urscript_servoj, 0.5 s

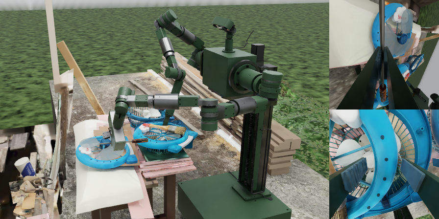R joints 33 112 -32 -92 110 59 125, 339 -36 136, 27 -12 -96, -40 -91 1, 63. L joints -6 68 10 -52 -133 69 -21, 668 202 176, 2 -61 -79, -3 -79 61, 4. Camera 935 1619 855, -32 -88 -34, -94 34 0
servoj([0.5678, 1.9533, -0.5634, -1.6112, 1.9256, 1.0321, 2.1836]) # right
rq_move(67) # right
servoj([-0.1027, 1.1902, 0.1700, -0.9083, -2.3242, 1.2113, -0.3605]) # left
rq_move(243) # left

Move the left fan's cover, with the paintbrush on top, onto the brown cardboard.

servoj([0.5455, 1.9541, -0.5825, -1.6076, 1.9031, 1.0159, 2.2036]) # right
rq_move(255) # right
rq_move(255) # left
